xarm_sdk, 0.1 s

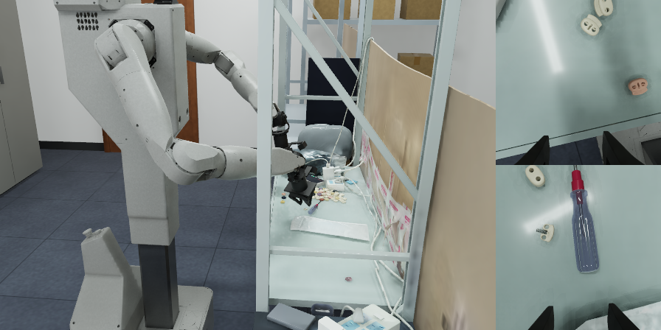R 591 -36 59, 24 40 -88, 87 -48 2, 33. L 511 230 101, 19 -5 -98, -26 -97 -1, 33. Base. Camera 541 -1618 782, -10 93 -34, 99 10 0
right.set_servo_cartesian([591.5, -35.6, 59.3, 178.9, -27.8, 61.6])
right.set_gripper_position(309)
left.set_servo_cartesian([510.6, 229.5, 101.1, -179.7, -11.4, -15.0])
left.set_gripper_position(311)
base.move(0.0, 0.0, 0.0)

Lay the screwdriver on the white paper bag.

right.set_servo_cartesian([605.5, -22.8, 64.7, 179.3, -26.4, 64.6])
right.set_gripper_position(303)
left.set_servo_cartesian([510.3, 229.5, 100.9, -179.6, -11.4, -15.0])
left.set_gripper_position(309)
